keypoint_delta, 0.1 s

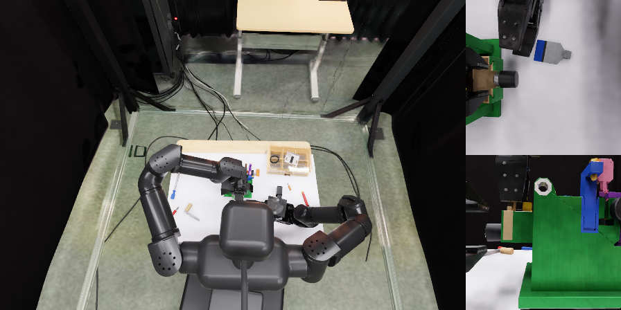R 82 1264 379, -97 0 23, 0 100 1, 35. L 36 1217 419, -1 100 1, -100 -1 7, 23. Camera 1337, 1 89 46, 100 -1 0

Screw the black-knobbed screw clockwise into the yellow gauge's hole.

R500500500500495500500504500 L501504499486500501512500499
